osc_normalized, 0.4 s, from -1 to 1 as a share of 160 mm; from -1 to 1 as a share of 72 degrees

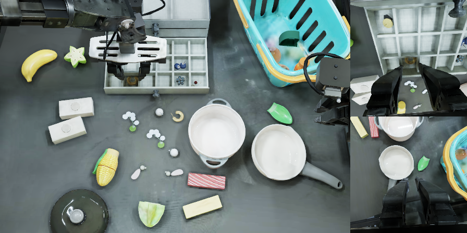R 23 -273 146, 7 45 -89, 99 -16 0, 11. L 156 86 39, 1 1 -100, 0 -100 -1, 29. Camera -254 -2 850, 36 -1 -93, 0 -100 1

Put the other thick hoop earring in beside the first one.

[0.000, 0.000, 0.000, 0.000, 0.000, 0.000, 0.67, -0.011, -0.032, 0.064, -0.008, -0.005, 0.002, 0.12]
